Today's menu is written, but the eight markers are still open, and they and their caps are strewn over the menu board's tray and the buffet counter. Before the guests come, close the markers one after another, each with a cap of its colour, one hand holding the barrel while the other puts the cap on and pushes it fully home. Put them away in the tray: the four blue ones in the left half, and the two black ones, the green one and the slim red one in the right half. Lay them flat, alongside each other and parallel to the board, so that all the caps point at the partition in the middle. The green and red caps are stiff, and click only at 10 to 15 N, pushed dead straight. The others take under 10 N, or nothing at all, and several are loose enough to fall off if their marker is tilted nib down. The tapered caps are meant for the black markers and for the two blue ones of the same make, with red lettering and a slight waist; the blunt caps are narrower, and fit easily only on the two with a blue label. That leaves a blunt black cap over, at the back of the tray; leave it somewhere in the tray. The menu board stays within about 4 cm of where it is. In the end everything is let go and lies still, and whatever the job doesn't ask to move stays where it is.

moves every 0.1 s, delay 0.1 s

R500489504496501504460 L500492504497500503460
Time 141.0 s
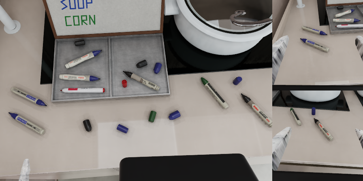C570 R590635262493516598600497508101 L427632258497514599600505502101

R500478509491502508460 L500485508493500505460
R500469518487503511460 L500477517489501508460
R500467524486503512461 L499475524486501509465
R501472529486504511473 L499480531485502508477
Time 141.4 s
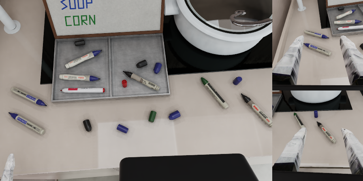C570 R590626267493527596599510504049 L427624261497520598599513500048

R500477531487503510489 L498485534485501508491
R500484526489503508500 L499493529486502506500
R500488528490504507500 L501496530487503505500
R499490532490504507500 L501497532488503506500
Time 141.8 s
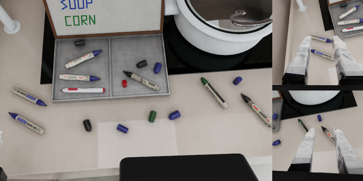C570 R590617278494541591597523496030 L427617271498533594597522495033

R496492534489502507500 L501498533489503506500
R496495535489503505500 L505501533489506504500
R495498536490504504500 L508504532489507503500
R492500537490503503500 L507505533489507503500
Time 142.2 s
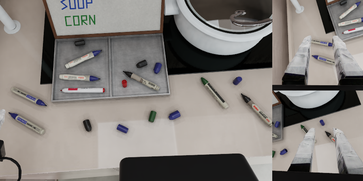C570 R589614291495552585594530487030 L428614283501542591595528486033

R494501524494501502500 L504506522492505502500
R491503523495501501500 L505509522492505501500
R488505527493503501500 L508509525492506502500
R484508535491502501500 L510508530492508502500
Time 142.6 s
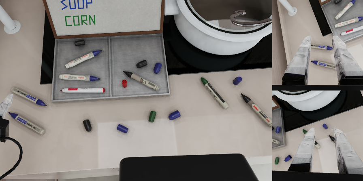C570 R586614303497560580593532479030 L431614293507551586592529475033

R489507523494500500500 L507509521494506501500
R488508520495501499500 L506512521493505501500
R484509523495502499500 L509512524493507501500
R478513531494501499500 L512513529493509500500
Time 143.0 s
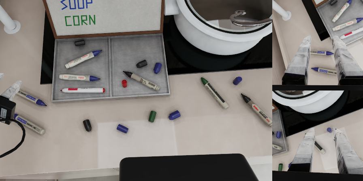C570 R582617312499566576592530475030 L433616300514556582590528466033

R485512519495501499500 L508512520494506500500
R483511516496501498500 L507515520494505501500
R479512518496502498500 L511515522494508500500
R473516525495501498500 L513517527493509500500
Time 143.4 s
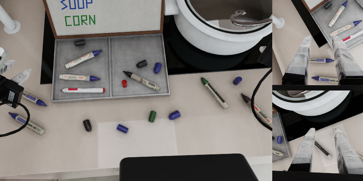C570 R574621321503570572591527470030 L437619310523560577585526454033

R482515515495500498500 L507515519494505500500
R480513512497500497500 L508518517494506500500
R476513514498501496500 L511519519494508499500
R469518518497500496500 L513521524494509499500
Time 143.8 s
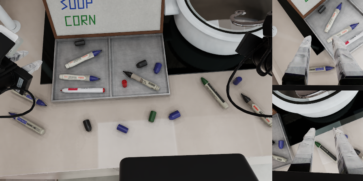C570 R566626328507572569592523467030 L441623317530563571580523445033

R479516511496500497500 L508518517495505500500
R479514508498500497500 L509521516494505500500
R475514509499500497500 L512522517494508499500
R467519511498499496500 L514524521494509498500
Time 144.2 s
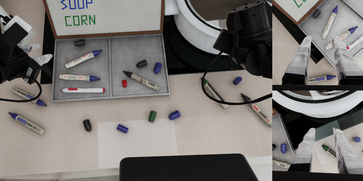C570 R558631332510574567592518465030 L444627323536566566576520438033

R478517506498500497500 L508521514495505499500
R477516504499499497500 L509522513495506499500
R473515504500500496500 L512523514495508498500
R465519505500499495500 L514527518495508498500
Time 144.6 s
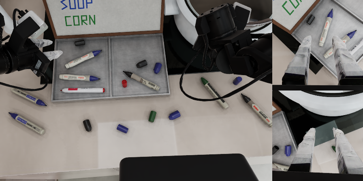C570 R548637335514573566592514464030 L449633330545567559569516429033

R476518501498499496500 L509523512495505499500
R477516499499499497500 L509524510495506499500
R474515499501500496500 L512525511495508498500
R466518499501499495500 L514529514495508497500
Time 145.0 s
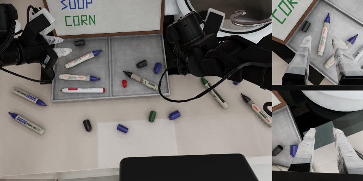C570 R540643336518573566593510464030 L453639334551568553563512423033

R476518497499498496500 L509525509495505498500
R477517496500498496500 L509526507495505498500
R476514495502499496500 L511526508496506498500
R472515494502498497500 L511526508496507498500
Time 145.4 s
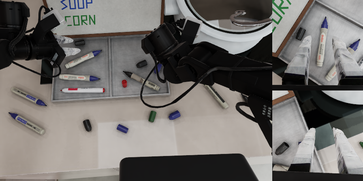C570 R530649335521571567593505465030 L457647338557568546557507418033

R475518493500498496500 L509525506496506498500
R483514495501499497500 L506522504496504498500
R486510495 L505518503497503499500
R489509495501499498500 L504515502
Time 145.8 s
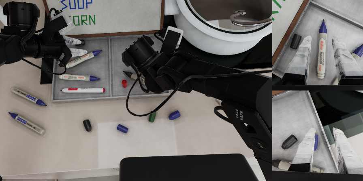C570 R522655333523569568594502466030 L460654341562567540551503414033

R491508496 L503512501498502499500
R492507497 L503510500
R493505497 L502508501
R493505497501499499500 L502508501499501500500
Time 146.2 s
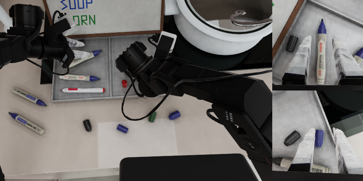C570 R519658332523569569594501467030 L461658341564568537550501413033

R493506496 L502507501499502499500
R494505496 L501506500
R497504497 L500505500
R498502498 L499503500
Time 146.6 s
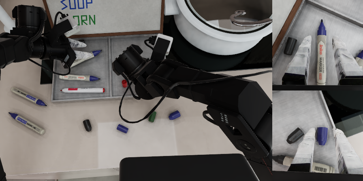C570 R518659332523568570595501468030 L462659342565567536548500412033

R499501498
R499501498
R499501498
R499501498
hold
